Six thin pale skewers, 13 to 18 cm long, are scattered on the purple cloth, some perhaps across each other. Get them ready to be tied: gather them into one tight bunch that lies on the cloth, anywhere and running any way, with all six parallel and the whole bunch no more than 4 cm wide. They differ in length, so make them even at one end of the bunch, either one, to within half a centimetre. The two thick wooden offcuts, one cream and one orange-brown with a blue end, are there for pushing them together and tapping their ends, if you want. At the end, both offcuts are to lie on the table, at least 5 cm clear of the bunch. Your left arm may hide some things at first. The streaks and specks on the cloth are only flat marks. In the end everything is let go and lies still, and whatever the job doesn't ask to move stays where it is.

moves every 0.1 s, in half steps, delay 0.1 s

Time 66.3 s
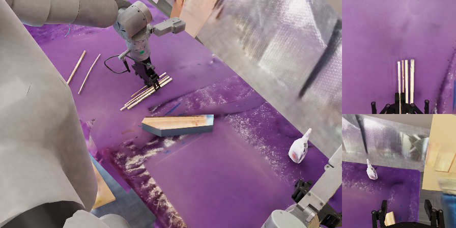C552 R573686342557559558570502429071e473646254 L483736458511599510569500427003e420627418

hold
hold
hold
hold
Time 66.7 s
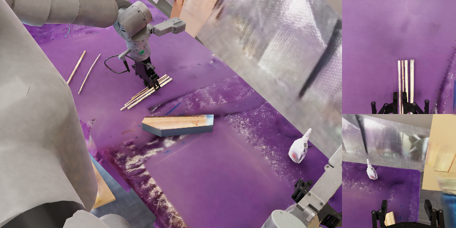C552 R573686342557559558570502429071e473646254 L483736458511599510568500427008e420627418

hold
L501496499
L501496499
L487480501500494500500
L470464507500488500500
L444470512500484500500
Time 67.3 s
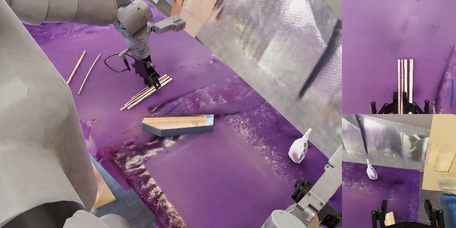C552 R573686342557559558570502429071e473646254 L482732458511599511571500430008e415626419

L429482512500482500500
L418492512501482501500
L421492512501482501500
L419494510499480501509
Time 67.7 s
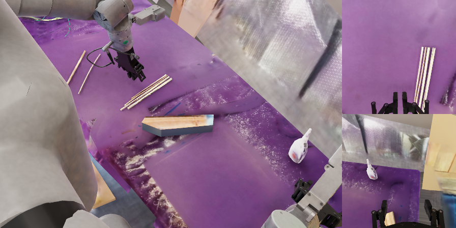C552 R573686342557559558570502429071e473646254 L468729461510599512579500439008e403624420

L421494512499480501509
L418494515501482501511
L418494512501482501506
L418496512500480503509
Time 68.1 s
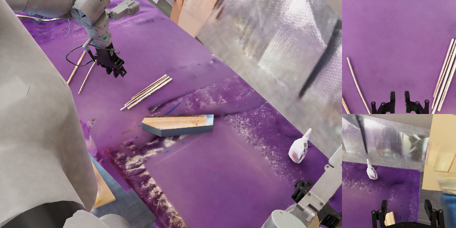C552 R573686342557559558570502429071e473646254 L455727463509599513586499449019e393621420

L418496512500480503506
L419494513500482500508
L424494512501484501506
L448496507500488503500
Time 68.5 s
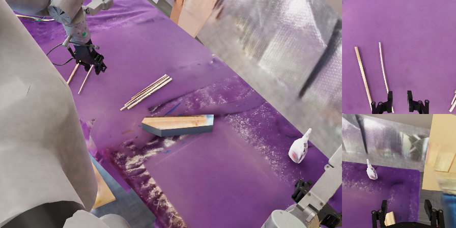C552 R573686342557559558570502429071e473646254 L439726466507599515593499463030e384615420

L458496503499490501500
L460496506500490500500
L456496507501492501500
L476498502
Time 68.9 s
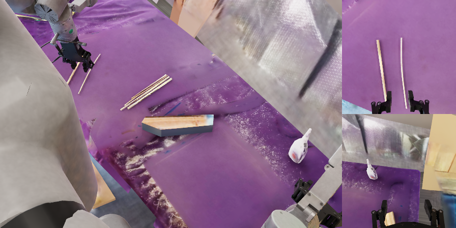C552 R573686342557559558570502429071e473646254 L432726467505599515595500469031e380612420

L482498502499496501500
L483498503500494500500
L484498504
L484498502
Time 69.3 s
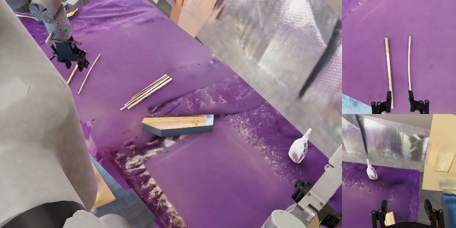C552 R573686342557559558570502429071e473646254 L428725467504599515596500471031e378610420

L487498501500498500500
L483498503500496500500
L484498502
L484498502499496501500
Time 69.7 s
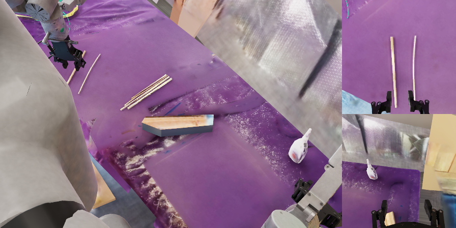C552 R573686342557559558570502429071e473646254 L426725467504599515596500473031e378609420

L486496503
L489498503
L492498503
L496500501
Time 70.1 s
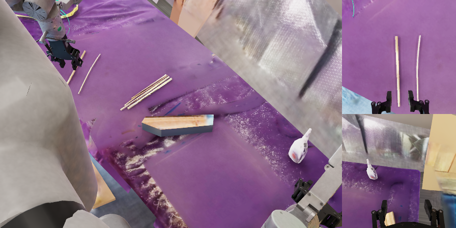C552 R573686342557559558570502429071e473646254 L425725468504599514597500474031e377608420

hold
hold
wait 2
L500508511500498500494
L503518523500498500494
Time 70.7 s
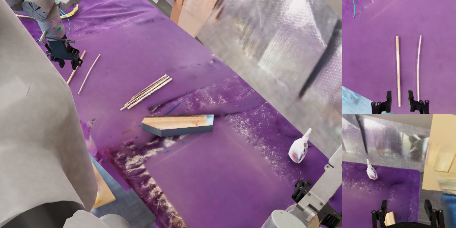C552 R573686342557559558570502429071e473646254 L424726468503599514597500474030e378610419

L510528530501498499488
L514534531501500499488
L510534521500500500491
L510532513
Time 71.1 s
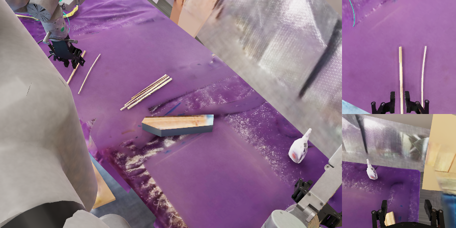C552 R573686342557559558570502429071e473646254 L425732474503599515597500475016e383615419

L506526506
L504520501
L503514500499500499494
L504512499499500499494
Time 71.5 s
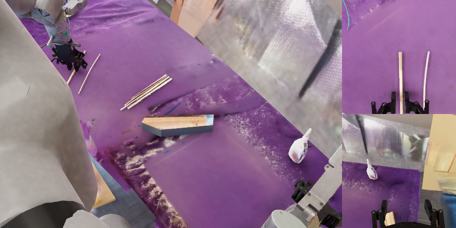C552 R573686342557559558570502429071e473646254 L426736475504599515597500475013e387619418

L503508500
L504506499
L501504499500500500495
L501504499500500500495
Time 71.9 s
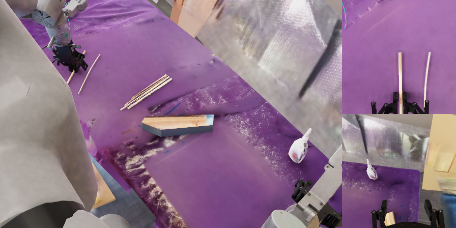C552 R573686342557559558570502429071e473646254 L426737475504599514597500475005e388620418

L503504500500500500495
hold
L513482496500506500500
L520462491500510500500
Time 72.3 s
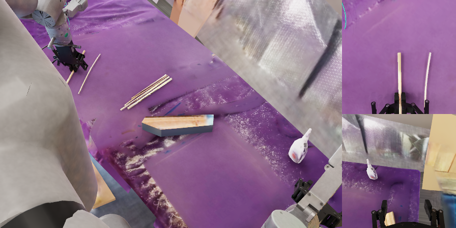C552 R573686342557559558570502429071e473646254 L427736475504599514597500474004e388619419

L538462487500514500504
L554474483501518501500
L569486476501520499500
L575492476500520497500
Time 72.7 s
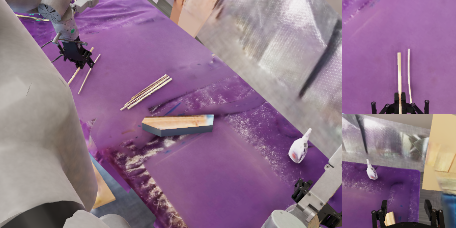C552 R573686342557559558570502429071e473646254 L436730472505599514593500464004e387618420

L573496474500520500500
L575498476500520500500
L576498474500520497500
L575498476500518497500e532526493
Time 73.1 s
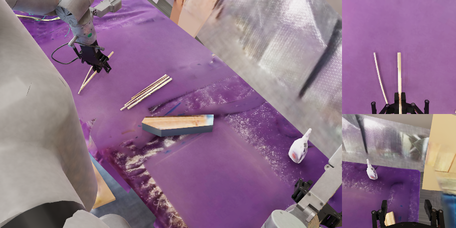C552 R573686342557559558570502429071e473646254 L449730467507599514587501451004e393621420

L573498474499518499500e535526493
L576500474499518499500
L573498480501518499500
L575500476501518499500
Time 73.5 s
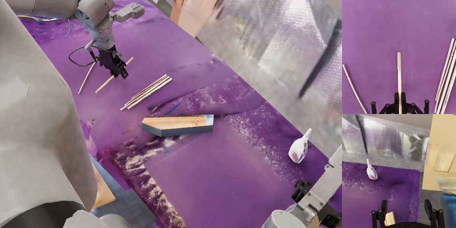C552 R573686342557559558570502429071e473646254 L462730463509599512580501440004e400624419

L569502476499518499500
L559504480499516499500
L545502488500512500500
L537504488500510500500
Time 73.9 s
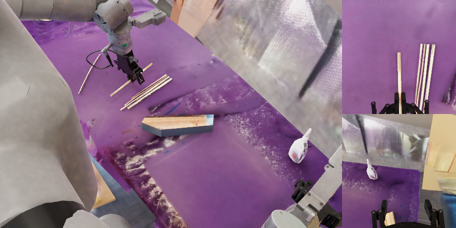C552 R573686342557559558570502429071e473646254 L473731459510599511573500432004e407626418

L531506491500508500500
L524506493500506500500
L516504496
L511506497
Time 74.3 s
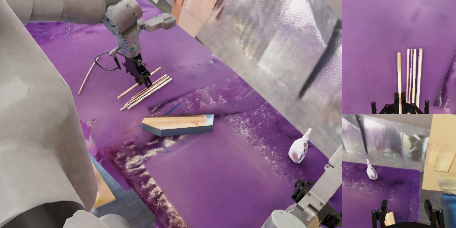C552 R573686342557559558570502429071e473646254 L477732457511599510571500429004e412627418

L511508497500504500500
L513506496
L508508497
L506510500501502499500
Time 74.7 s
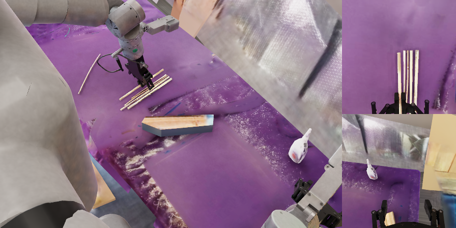C552 R573686342557559558570502429071e473646254 L479734457511599510569500428004e414627418

L503512500e510494504
L503506500e509494506
hold
L500498506
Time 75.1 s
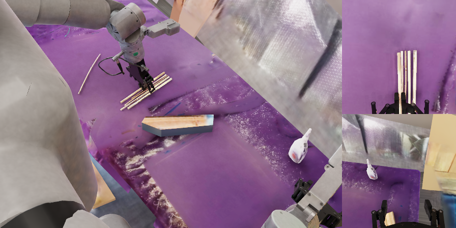C552 R573686342557559558570502429071e473646254 L479735456511599510569499427004e415627418

L501498504
L501498504
hold
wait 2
L501498501500502500514
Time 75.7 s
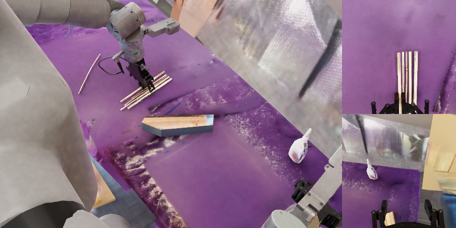C552 R573686342557559558570502429071e473646254 L479735456511599510569500428004e415627418

L500500500500502500507
hold
hold
hold
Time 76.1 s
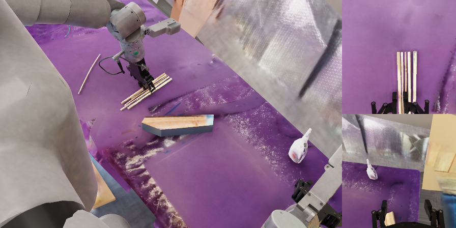C552 R573686342557559558570502429071e473646254 L479735456511599510568499427011e415627418

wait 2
L499498501
L500496500
L487480501500494500500
L475464503500486500500
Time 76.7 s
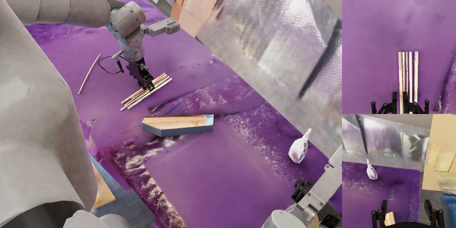C552 R573686342557559558570502429071e473646254 L479734457511599510569500428011e413626419

L448468510500480500500
L434480510500478500500
L424490512500478500507
L425490510500478500507
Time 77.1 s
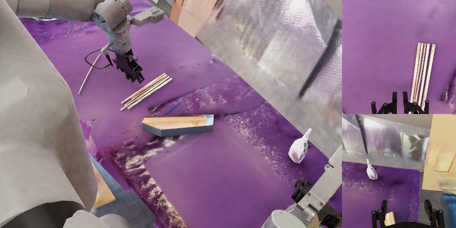C552 R573686342557559558570502429071e473646254 L467728459510599512580499439012e401624419

L424492512500476503511
L424492512499476501507
L425492510500476500511
L427494512501478501507
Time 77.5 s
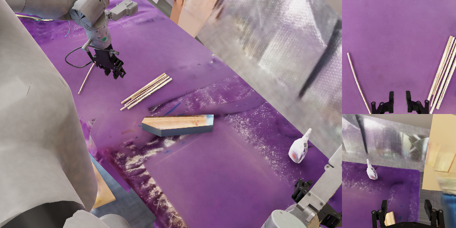C552 R573686342557559558570502429071e473646254 L453727462508599514589499454025e392620419

L452498506499486501505
L462498504499488501500
L465496504500488500500
L460496506501488501500
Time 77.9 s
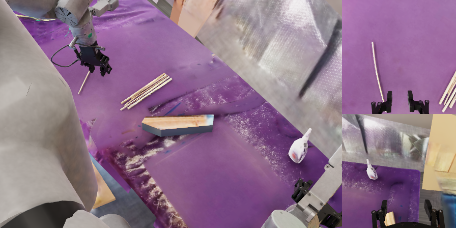C552 R573686342557559558570502429071e473646254 L444726464506599514593500463029e386617419

L477498503500494500500
L484498502500496500500
L484498502500494500500
L487498499
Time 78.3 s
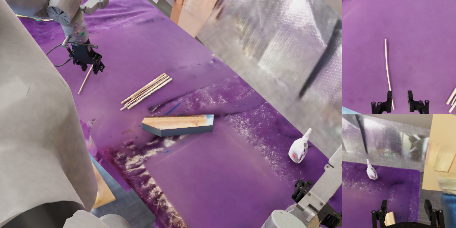C552 R573686342557559558570502429071e473646254 L440725464505599515595500468029e383615419

L489498500
L489498500499496499500
L487498501
L489500500499496501500
